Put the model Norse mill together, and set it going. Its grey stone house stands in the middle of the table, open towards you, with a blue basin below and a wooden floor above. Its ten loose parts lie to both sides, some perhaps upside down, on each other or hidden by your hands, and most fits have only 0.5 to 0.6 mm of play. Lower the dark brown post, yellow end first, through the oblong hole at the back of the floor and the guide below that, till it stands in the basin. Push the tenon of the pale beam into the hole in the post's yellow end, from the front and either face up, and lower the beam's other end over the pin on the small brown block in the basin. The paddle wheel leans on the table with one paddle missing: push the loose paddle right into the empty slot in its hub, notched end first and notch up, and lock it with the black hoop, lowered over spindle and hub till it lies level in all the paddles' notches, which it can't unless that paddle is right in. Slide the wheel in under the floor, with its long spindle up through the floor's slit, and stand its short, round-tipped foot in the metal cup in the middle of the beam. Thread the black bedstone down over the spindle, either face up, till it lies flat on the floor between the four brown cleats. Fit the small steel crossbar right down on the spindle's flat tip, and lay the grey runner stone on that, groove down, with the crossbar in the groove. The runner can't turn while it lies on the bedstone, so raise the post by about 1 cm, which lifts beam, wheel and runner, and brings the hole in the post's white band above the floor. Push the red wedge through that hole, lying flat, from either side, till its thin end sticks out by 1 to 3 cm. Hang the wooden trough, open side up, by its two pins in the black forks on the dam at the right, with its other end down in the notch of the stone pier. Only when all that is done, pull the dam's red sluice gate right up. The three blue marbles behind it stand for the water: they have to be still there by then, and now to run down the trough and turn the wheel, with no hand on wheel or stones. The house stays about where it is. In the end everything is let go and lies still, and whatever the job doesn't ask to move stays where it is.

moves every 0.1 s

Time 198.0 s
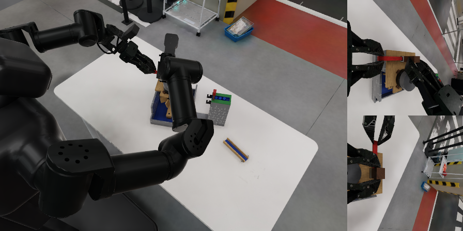C556 R503699451514572568598500480030e504652328 L480706454573567484480498402013e357651432

hold
hold
hold
L498500500
L497500500
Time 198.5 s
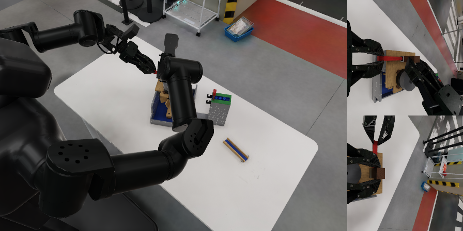C556 R503699451514572568598500480030e504652328 L480706454573567484480498402013e357651432

L497500500
L497500501
L498500501
hold
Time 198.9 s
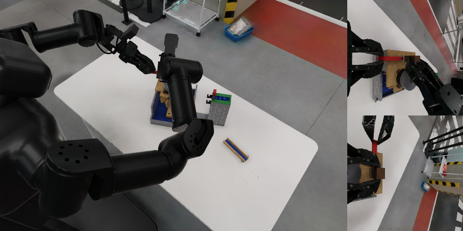C556 R503699451514572568598500480030e504652328 L479706454573567484480498402013e356651432

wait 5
L500499499
L500498498
hold
L501500500
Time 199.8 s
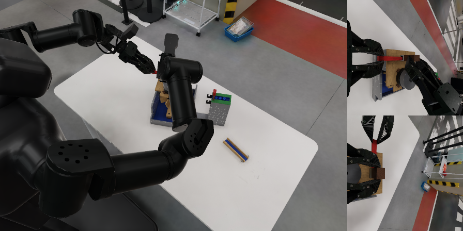C556 R503699451514572568598500480030e504652328 L479706453573567484480498402013e356651432

L501501501500499501490
L502501500
L503499500
L502499500
